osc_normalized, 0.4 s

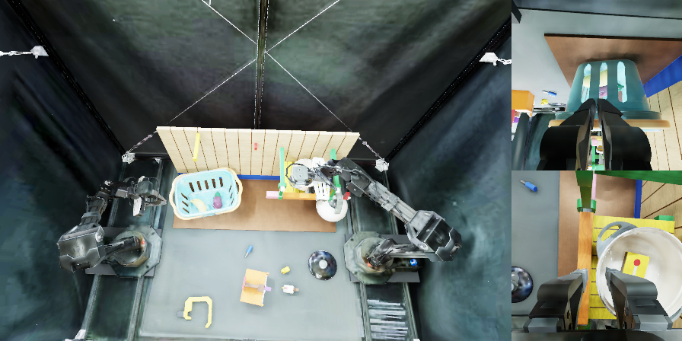R 206 -193 232, 6 33 -94, 100 5 8, 21. L 177 362 112, 4 -76 -65, 100 5 -1, 0. Camera -216 12 1228, 44 -1 -90, 2 -100 2

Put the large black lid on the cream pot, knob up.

[-0.007, -0.005, 0.105, 0.000, 0.000, 0.000, 0.30, 0.000, 0.000, 0.000, 0.000, 0.000, 0.000, 1.00]
